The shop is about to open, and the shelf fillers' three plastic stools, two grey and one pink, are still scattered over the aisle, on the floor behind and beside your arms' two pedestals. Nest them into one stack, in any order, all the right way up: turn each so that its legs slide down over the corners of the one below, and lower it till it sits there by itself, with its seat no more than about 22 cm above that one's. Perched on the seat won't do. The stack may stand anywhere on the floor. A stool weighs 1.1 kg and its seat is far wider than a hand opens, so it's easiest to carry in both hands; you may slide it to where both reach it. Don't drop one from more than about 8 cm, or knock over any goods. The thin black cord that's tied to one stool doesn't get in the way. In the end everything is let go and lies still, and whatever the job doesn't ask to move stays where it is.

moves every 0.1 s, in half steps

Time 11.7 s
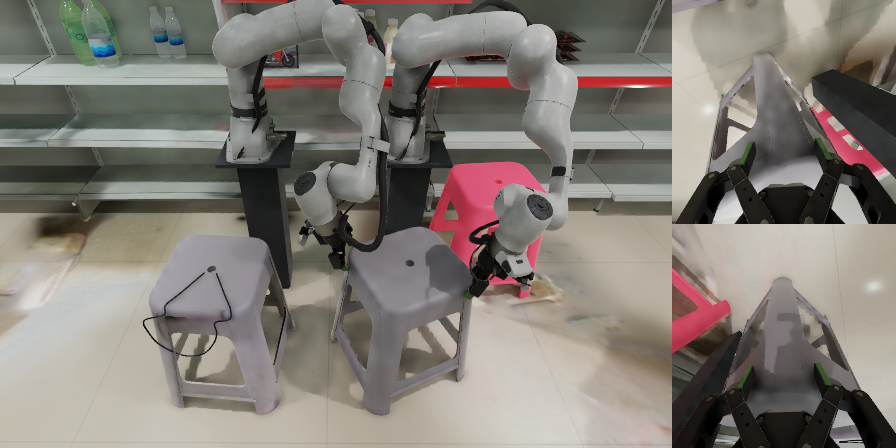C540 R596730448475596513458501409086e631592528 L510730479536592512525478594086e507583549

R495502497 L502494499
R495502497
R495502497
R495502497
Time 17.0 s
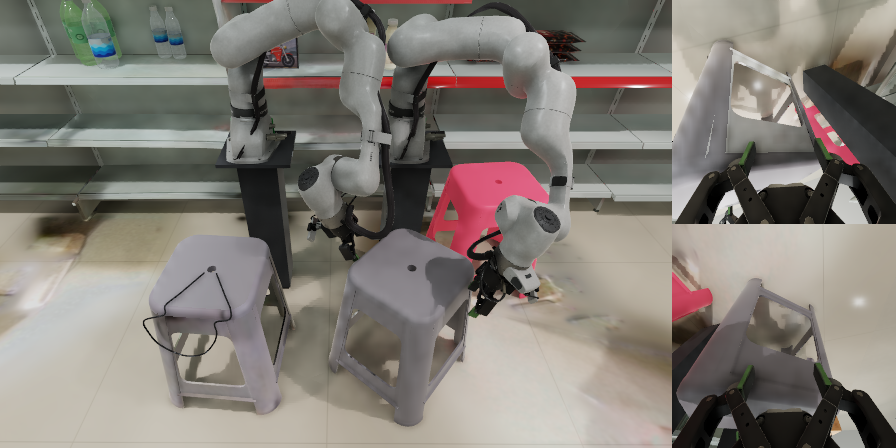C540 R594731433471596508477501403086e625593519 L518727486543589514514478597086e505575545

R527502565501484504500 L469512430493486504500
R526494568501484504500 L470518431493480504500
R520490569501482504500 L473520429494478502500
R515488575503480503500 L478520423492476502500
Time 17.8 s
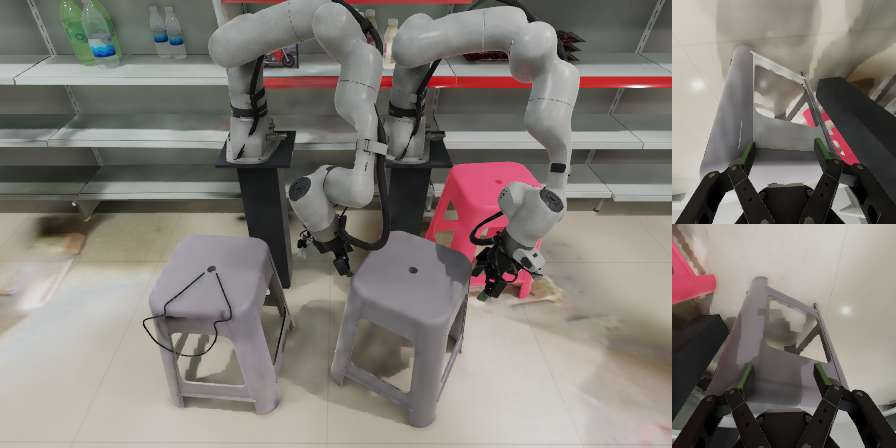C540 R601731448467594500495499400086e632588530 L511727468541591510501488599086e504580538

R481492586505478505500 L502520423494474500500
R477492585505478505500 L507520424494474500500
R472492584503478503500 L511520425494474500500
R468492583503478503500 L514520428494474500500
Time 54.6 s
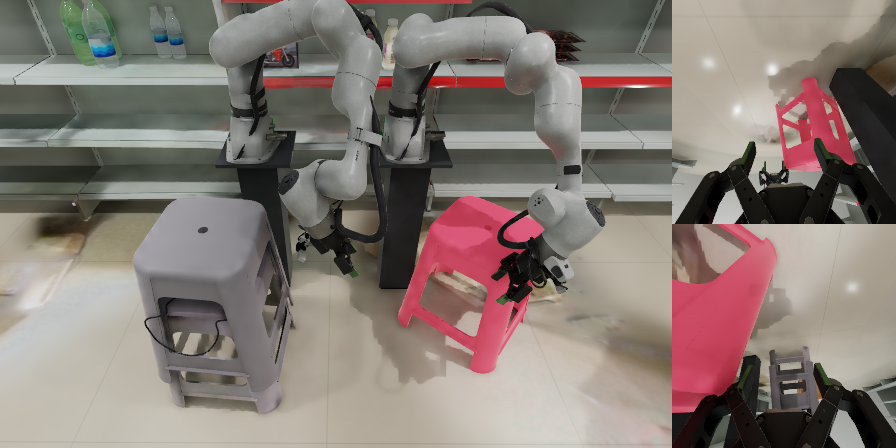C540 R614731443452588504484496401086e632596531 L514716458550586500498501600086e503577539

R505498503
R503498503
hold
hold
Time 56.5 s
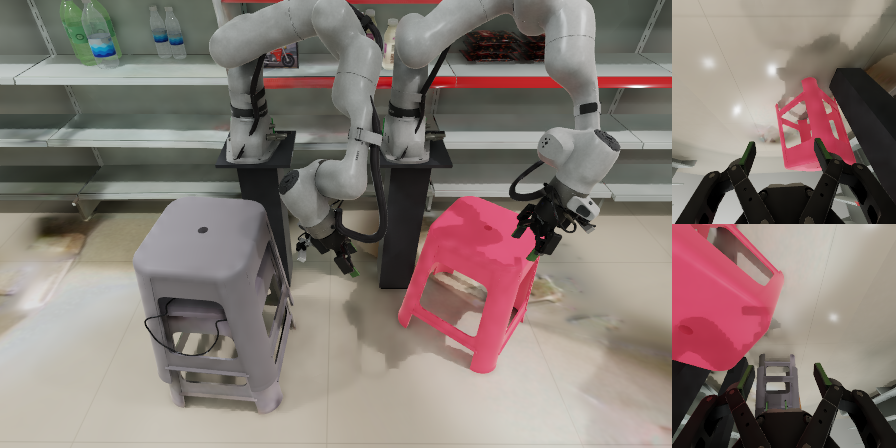C540 R626695452469595494508496400086e631559547 L514716458550586501498501600086e503577539

R552486681506454490500
R553488678506454490500
R552488675508456490500
R553486670508456490500
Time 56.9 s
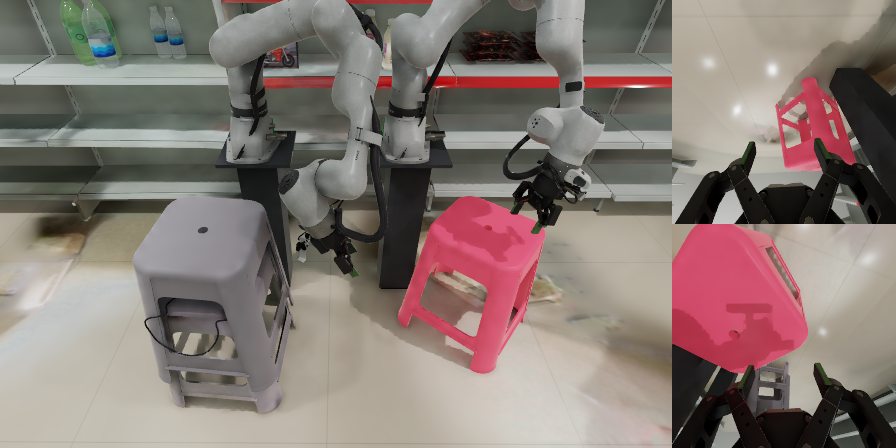C540 R637695479474596489530498405086e629549562 L514716458550586500498501600086e503577539

R552486666510458489500
R551488664510458489500
R551490662510458489500
R550490660508458492500
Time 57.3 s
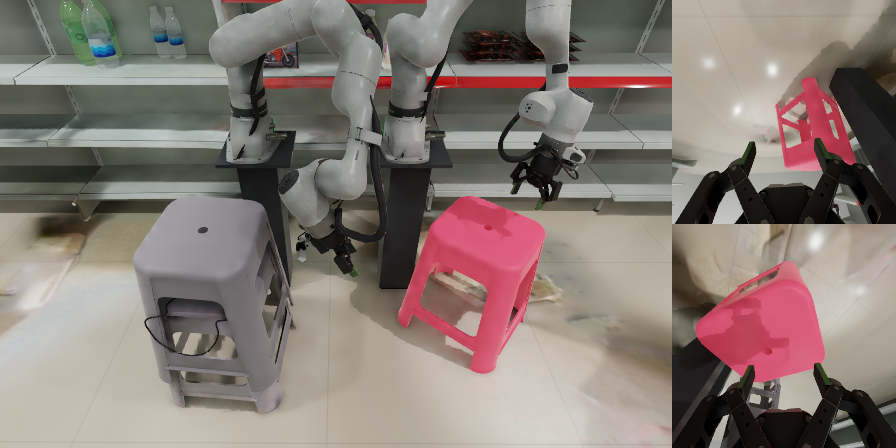C540 R648694504481597489550500413086e624541573 L514716458550586500498501600086e503577539

R552492658508458492500
R551494654509458494500e465468555
R543516633507460494500
R537536608505462497500
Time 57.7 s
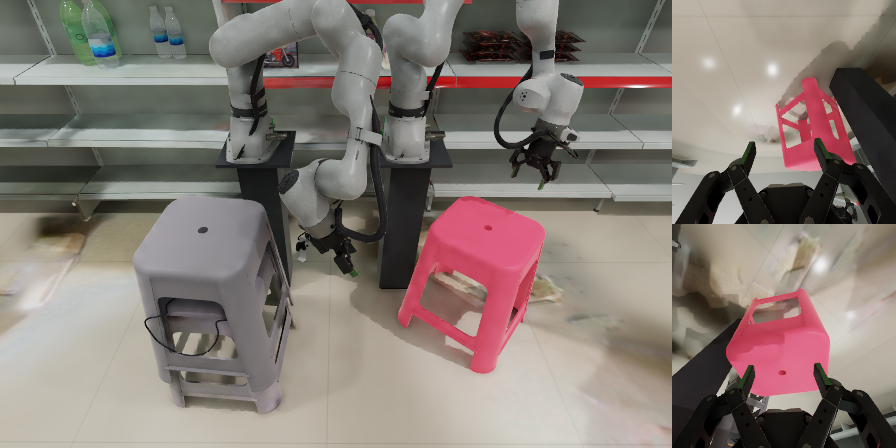C540 R658695529487599490567501425086e620538581 L514716458550586500498501600086e503577539

R520556567504470499500
R511568532501478502500
R505568503501486502500e542564520
R505566486499490502500e543568524
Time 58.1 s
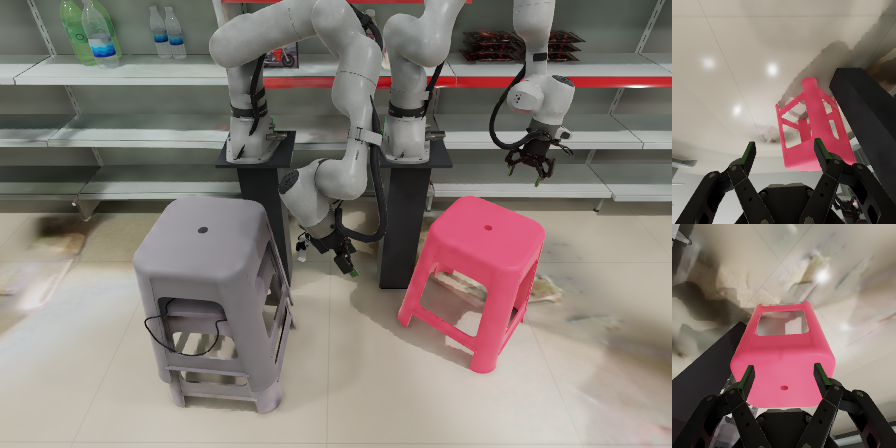C540 R660701539489599491574502433086e622540583 L514716458550586500498501600086e503577539

R506552482496492501500
R504540484496494501500
R503528487
R501522487
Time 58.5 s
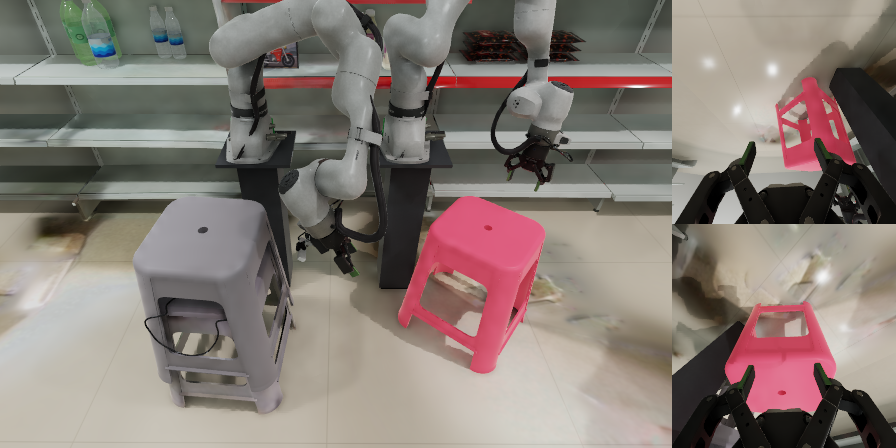C540 R661704538489599490575501434086e624544584 L514716458550586500498501600086e503577539

R501518487
R499518488
R499516488
R499512490
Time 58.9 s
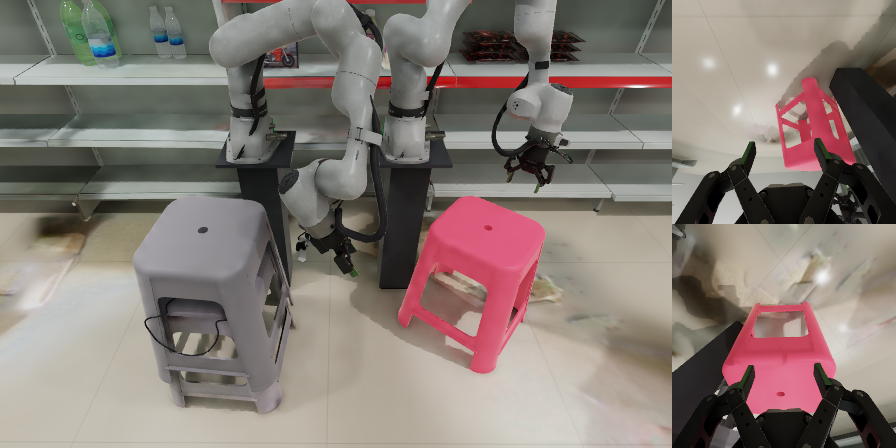C540 R661706537489599490576501435086e625546585 L514716458550586500498501600086e503577539

R500508494
hold
hold
R500494500
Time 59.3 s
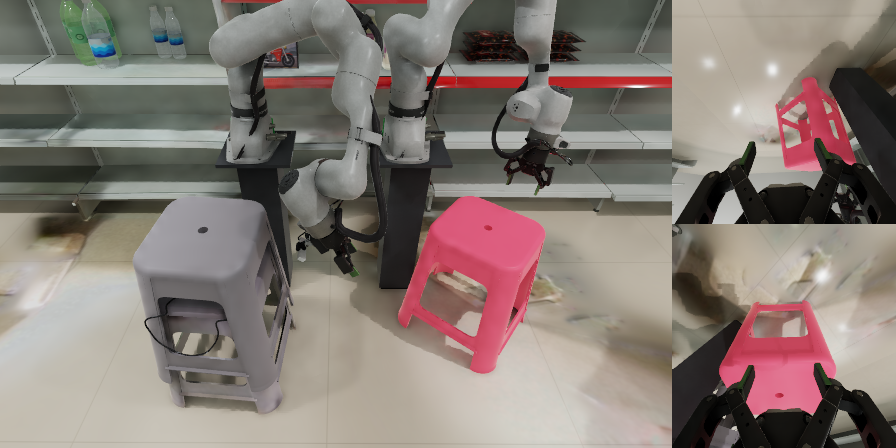C540 R661707537489599489576501435086e626548585 L514716458550586500498501600086e503577539

R499494498
R498494501
R496496501
R497496503
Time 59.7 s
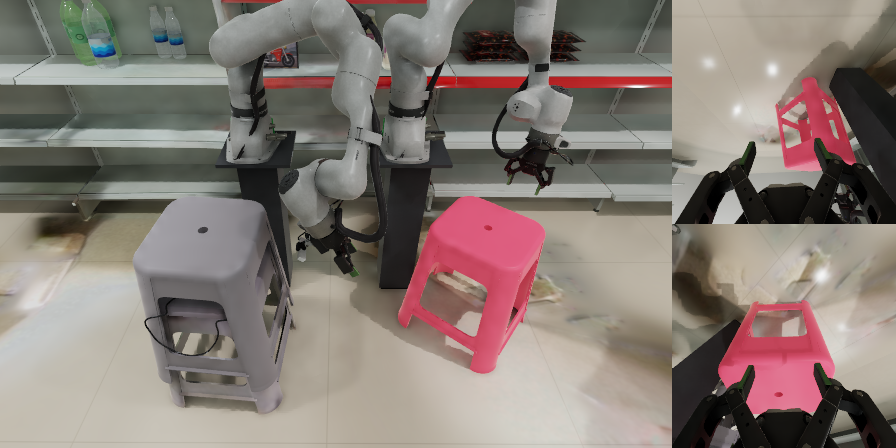C540 R661707536489599488576500435086e626547586 L514716458550586500498501600086e503577539

R497496503
R497496503
R497496503
R497496503
R497496503
R497496503
R497496503
R497496503
R497498503
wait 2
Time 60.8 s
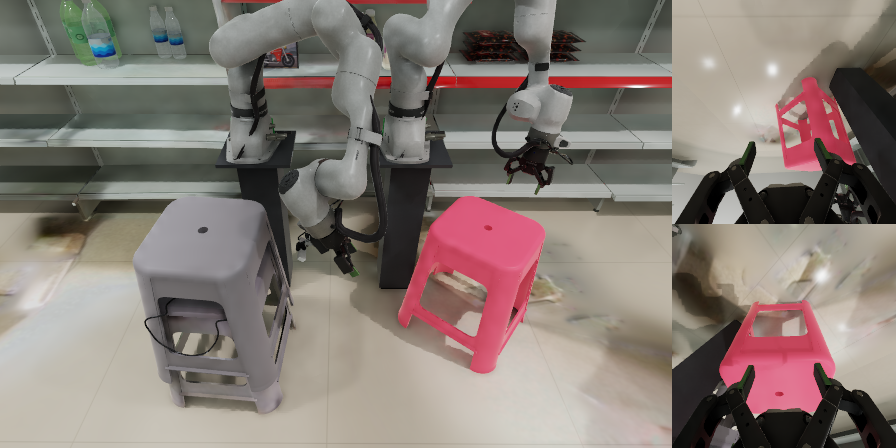C540 R661706536489599489576501435086e626547585 L514716458550586500498501600086e503577539

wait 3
R499526498
R499552496
R499588490501502502500
R503618479e558612491
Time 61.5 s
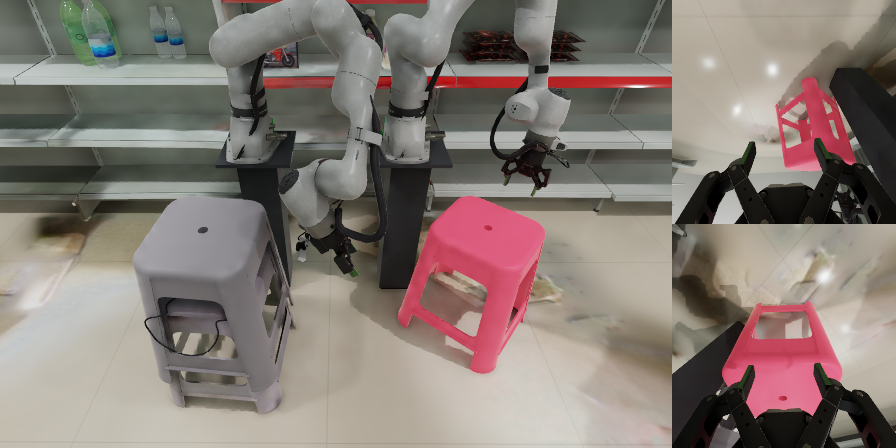C540 R659710538488599491575503434086e628550584 L514716458550586500498501600086e503577539

R506638469e562634492
R509648464494500500500
R502622460493500498500
R497590455493500498500
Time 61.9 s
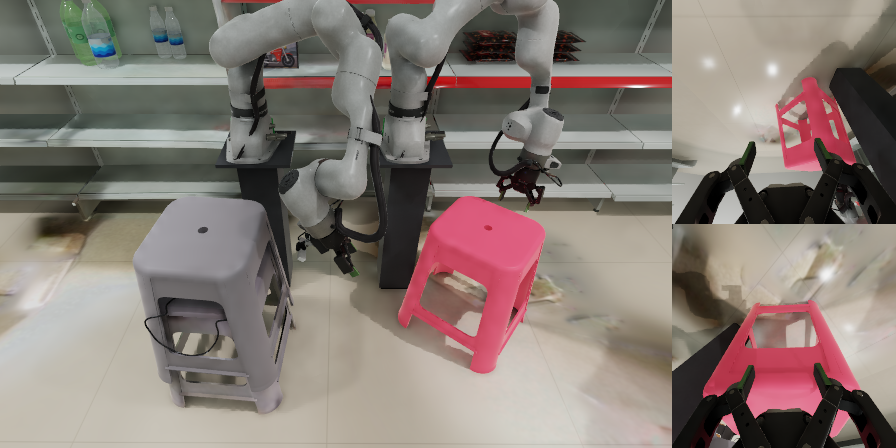C540 R657726535487599491575504433086e634563583 L514716458550586500498501600086e503577539

R489556449e521568494 L499502498
R488532447e512550505
R486522446494500500500 L499500496
R481520443491500504500 L497500495500498500500
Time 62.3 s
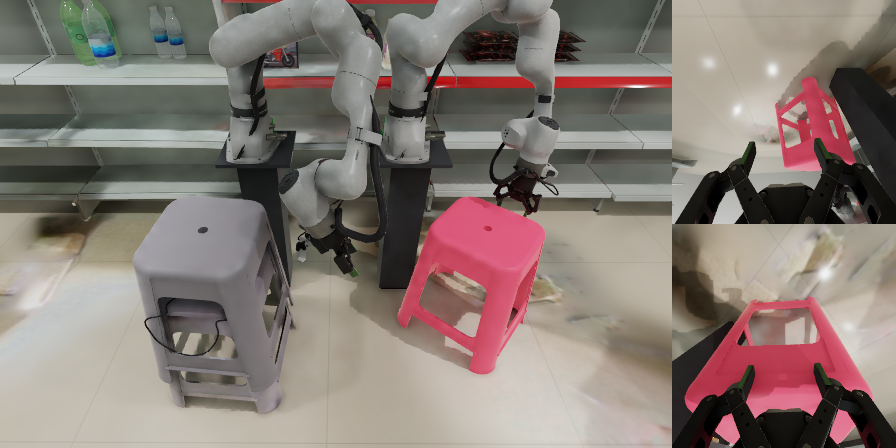C540 R654729529488599491574502433086e636568582 L514716458550586500498501600086e503577539

R472522433489502507500 L496502493
R465524422487506507500e507562535 L496502493500496500500
R460524409486512510500e507570535 L496502493502494499500
R461524399484514510500 L496504491502494499500
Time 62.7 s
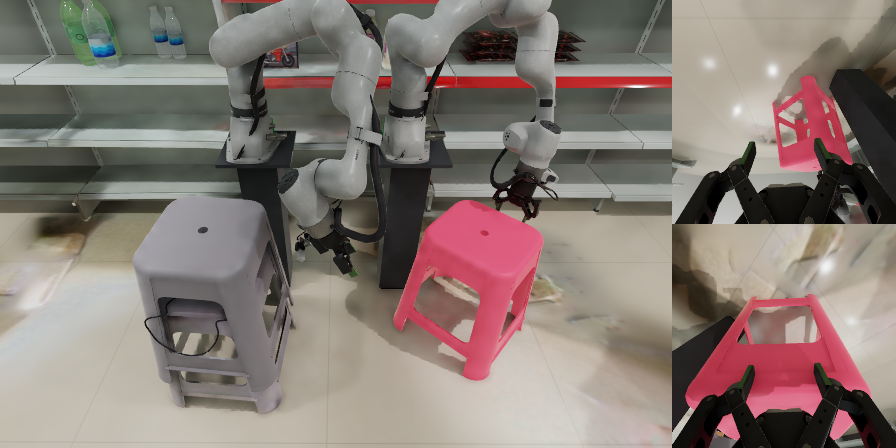C540 R650729521485598489571503430086e636571583 L513715457550587500497501600086e503576539

R459524393483518513500 L497504488501494498500
R458526389485522512500 L499504488501494498500
R455526386485524512500 L499506488501492498500
R451526383485526514500e513582488 L500506485503492497500
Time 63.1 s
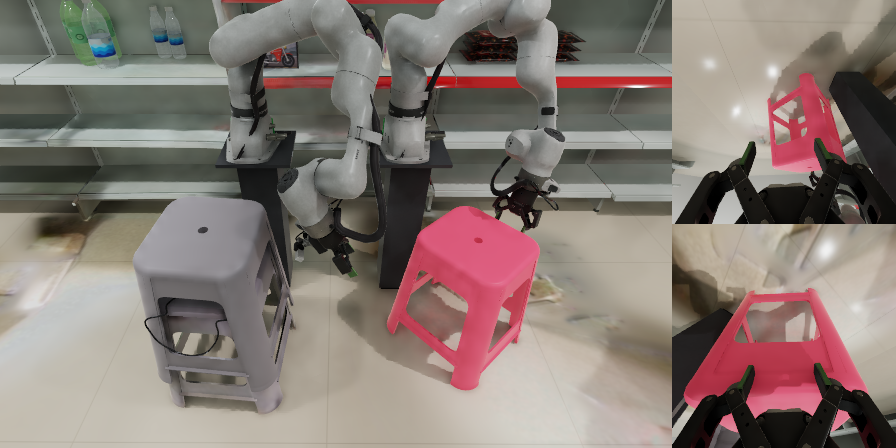C540 R645729509479597486564503423086e637577583 L512715456549587501496501600086e503576539

R445526384485528514500e511582480 L500508485503492495500
R440526383485528514500 L500508484503492495500
R435526387487528514500 L498510484503490495500
R431526388488528516500 L498510484503490495500
